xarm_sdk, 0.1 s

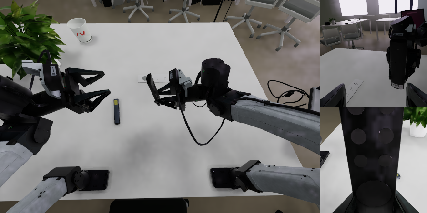R 267 1 209, 1 98 -19, 100 0 2, 35. L 260 158 300, 40 -92 2, -91 -40 -7, 64. Camera 55 -2 567, 44 -1 -90, -2 -100 0
right.set_servo_cartesian([266.6, 0.5, 208.9, 174.4, -79.0, 95.4])
right.set_gripper_position(299)
left.set_servo_cartesian([260.2, 157.8, 300.5, -72.4, -85.9, -173.9])
left.set_gripper_position(554)

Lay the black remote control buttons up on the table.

right.set_servo_cartesian([257.1, -12.6, 172.5, 182.9, -61.3, 87.3])
right.set_gripper_position(0)
left.set_servo_cartesian([260.4, 180.9, 292.6, -219.7, -89.4, -22.1])
left.set_gripper_position(556)
